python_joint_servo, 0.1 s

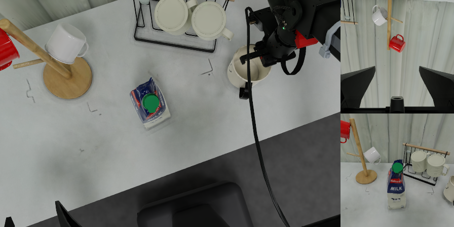R joints -2 132 100 -59 0 -3, 430 -270 95, -2 0 -100, -3 100 0, 2. L joints -1 1 1 -2 -3 -2, 244 266 268, 100 3 -7, -3 100 -7, 84. Camera 269 24 761, 15 -5 -99, -29 -96 0
right.servo_j([-0.026, 2.297, 1.737, -1.024, 0.002, -0.049])
right.gripper.move(0.002)
left.servo_j([-0.018, 0.020, 0.012, -0.042, -0.051, -0.029])
left.gripper.move(0.084)

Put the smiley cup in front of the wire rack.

right.servo_j([0.031, 2.257, 1.672, -1.001, -0.005, 0.250])
right.gripper.move(0.000)
